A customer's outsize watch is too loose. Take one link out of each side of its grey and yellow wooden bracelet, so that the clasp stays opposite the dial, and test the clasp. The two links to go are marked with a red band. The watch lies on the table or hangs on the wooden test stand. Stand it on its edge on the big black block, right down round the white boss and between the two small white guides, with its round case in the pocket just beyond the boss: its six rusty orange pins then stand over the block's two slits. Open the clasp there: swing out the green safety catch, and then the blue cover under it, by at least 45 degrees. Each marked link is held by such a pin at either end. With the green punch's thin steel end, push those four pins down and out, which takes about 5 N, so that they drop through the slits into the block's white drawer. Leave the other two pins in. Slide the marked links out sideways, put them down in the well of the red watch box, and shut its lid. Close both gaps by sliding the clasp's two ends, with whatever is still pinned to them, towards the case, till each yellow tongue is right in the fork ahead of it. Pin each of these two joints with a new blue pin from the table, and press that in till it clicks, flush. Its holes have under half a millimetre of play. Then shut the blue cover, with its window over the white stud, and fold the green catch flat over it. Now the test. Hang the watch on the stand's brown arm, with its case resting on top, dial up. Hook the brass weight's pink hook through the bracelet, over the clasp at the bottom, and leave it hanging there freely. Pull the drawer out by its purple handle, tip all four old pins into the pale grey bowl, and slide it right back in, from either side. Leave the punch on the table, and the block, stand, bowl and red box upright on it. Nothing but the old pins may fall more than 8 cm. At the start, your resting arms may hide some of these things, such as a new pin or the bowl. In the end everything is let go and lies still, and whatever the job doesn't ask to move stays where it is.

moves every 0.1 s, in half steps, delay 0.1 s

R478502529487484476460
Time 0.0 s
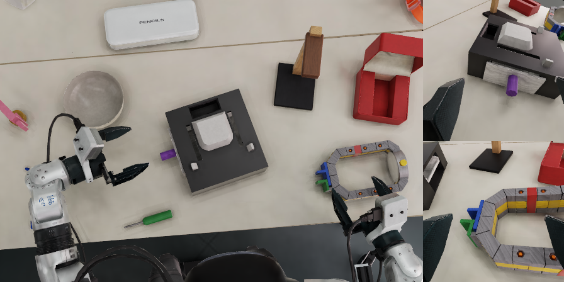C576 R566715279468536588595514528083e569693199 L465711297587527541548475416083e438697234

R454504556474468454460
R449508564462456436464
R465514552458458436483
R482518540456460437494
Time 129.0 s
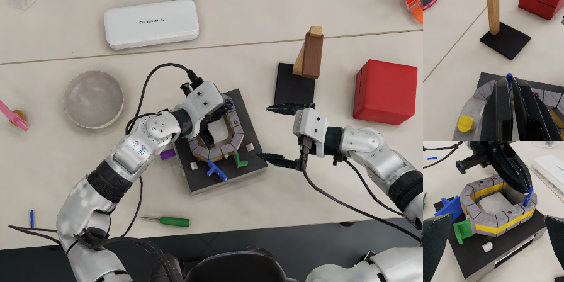C576 R521697300408532523525501597082e582664253 L508704316574549545552500415005e448682260

L498504500
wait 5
L498508500
L498514500
L500520500
L498528500
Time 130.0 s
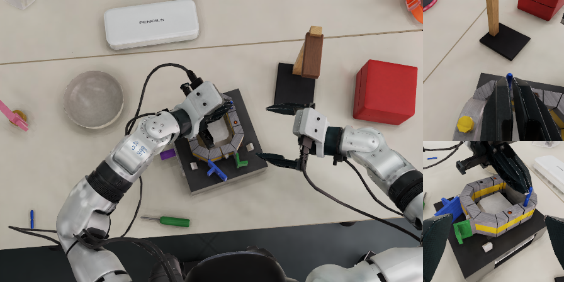C576 R521697300408532523525501597082e582664253 L509704316575548545551500414005e448682259

L498526498
L496526497
L496522497495498503496
L496522497495498503496
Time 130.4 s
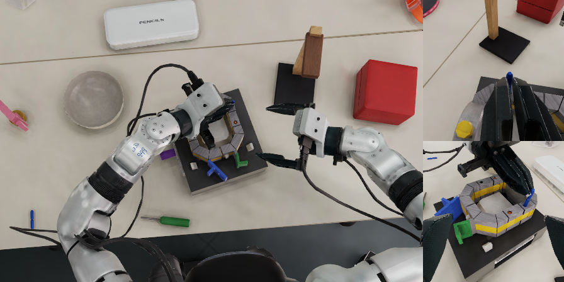C576 R521697300408532523525501597082e582664253 L509704316577545546551501414005e448683259

L494522497495498505496
L494516497495498503496
L496514497
L496512497
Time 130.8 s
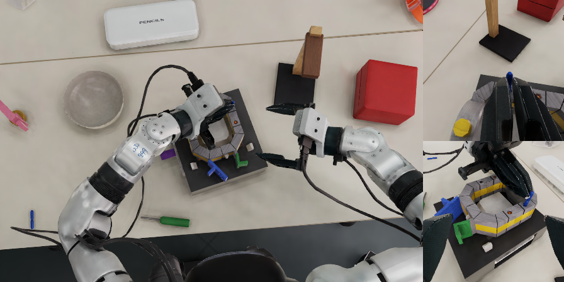C576 R521697300408532523525501597082e582664253 L509705316576546546551501414005e448684259

L496514497
L496514497
L496512497
L496512497
L496512497
L494512497
L494514497
L496512497
L494506497
L493502495
L493504495
L494506497
L494510497
L494514497
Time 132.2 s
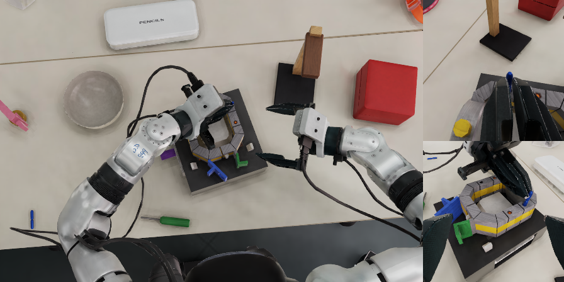C576 R521697300408532523525501597082e582664253 L509705316576547546551501414005e448684259

L494512497
L494512497
L494512497
L494512497
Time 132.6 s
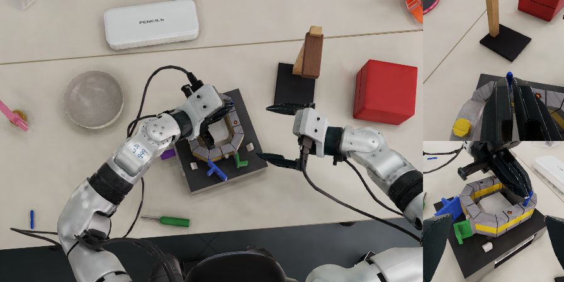C576 R521697300408532523525501597082e582664253 L509705316576546546551501414005e447685258

L494512497
L494512497
L496512497
L496510497
L496510497
L496510497
L496510497
L496510497
L496510497
L496506497505500491496
L496502497513500480496
L496502497510500483496
L498496502507500493496
L500490502
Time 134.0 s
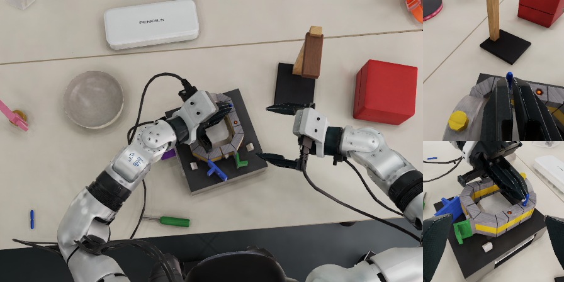C576 R521697300408532523525501597082e582664253 L508707316579538548552501415005e447688256

L498492502
L498492502
L498492502
L498492502
L498494502
L498494502
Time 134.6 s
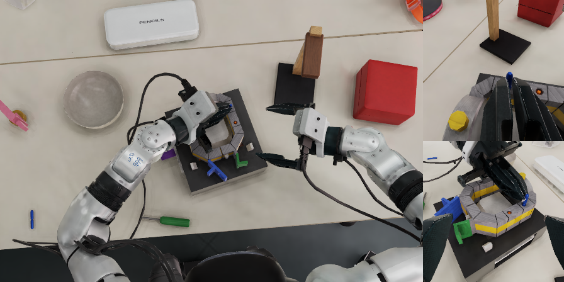C576 R521697300408532523525501597082e582664253 L508707316579538548552500414005e447688256

L500494502
L500494502
L500494502
L500496502
L502496502
L500496502
L502496502
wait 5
L502504500
L502508500
L504508501
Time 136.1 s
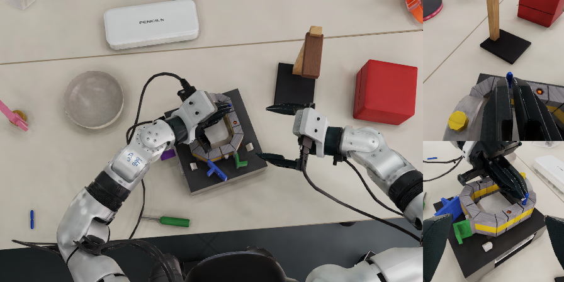C576 R521697300408532523525501597082e582664253 L508707316579538548552500415005e447688256

L504508499
L502506498
L503506496
L503506496
L503506496
L502506498
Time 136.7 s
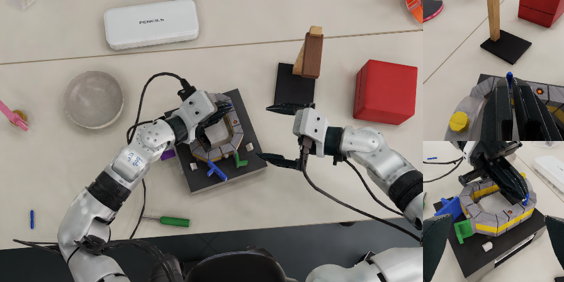C576 R521697300408532523525501597082e582664253 L508708316579538548552501415005e447688256

L502504498
hold
hold
hold
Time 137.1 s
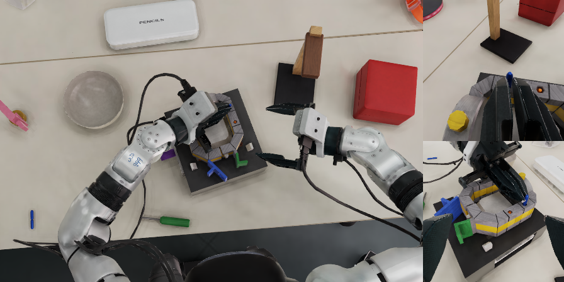C576 R521697300408532523525501597082e582664253 L508708316579538548552501415005e447688256

L502500498500502498514
L500500498500502498512
L500498500500502500509
hold
hold
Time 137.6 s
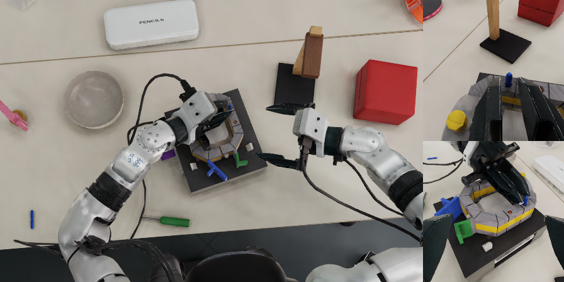C576 R521697300408532523525501597082e582664253 L508708316579538548552501414016e447688256

hold
L506476503498498502500
L511454506494498503500
L512460502494500501500
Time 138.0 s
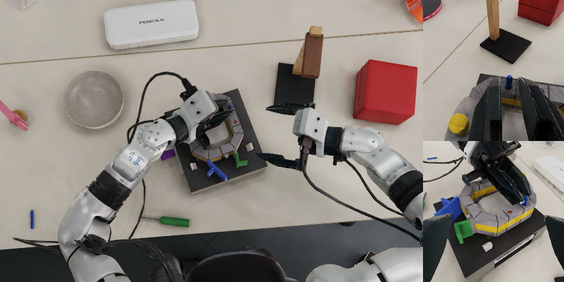C576 R521697300408532523525501597082e582664253 L509705316579540547551501414016e447687257

L504480501
L500496500498498498484
L500496500500500498484
L500494500500500498495
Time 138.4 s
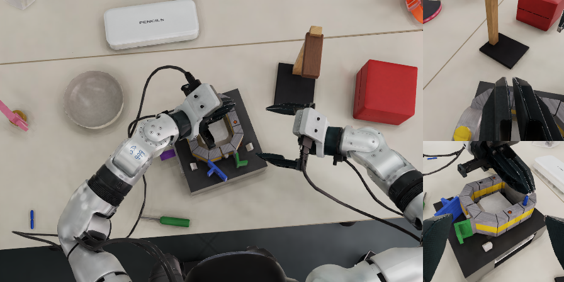C576 R521697300408532523525501597082e582664253 L510703316578541547551500414000e447685258

hold
hold
hold
L500512500
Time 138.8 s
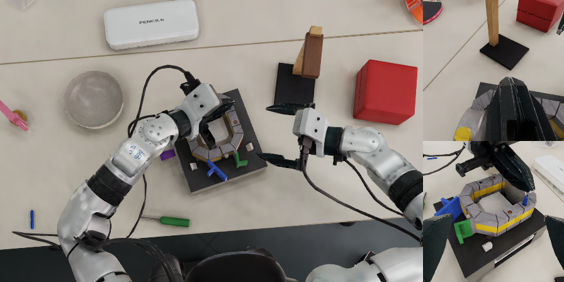C576 R521697300408532523525501597082e582664253 L509702317579540547552499414000e447685258

L500524500
L500526502
L498524500
L496522499497500504500
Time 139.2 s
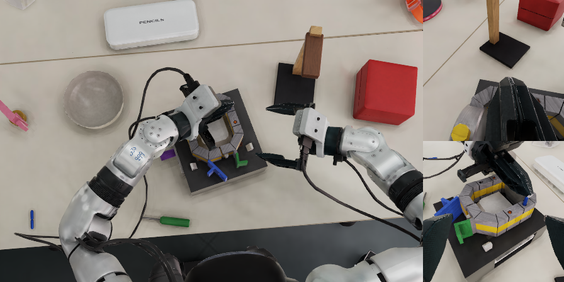C576 R521697300408532523525501597082e582664253 L509705317579539547552499415000e448686258

L496524497495498505500
L492530497493498509500
L491534495491498509500
L493540495493498509500
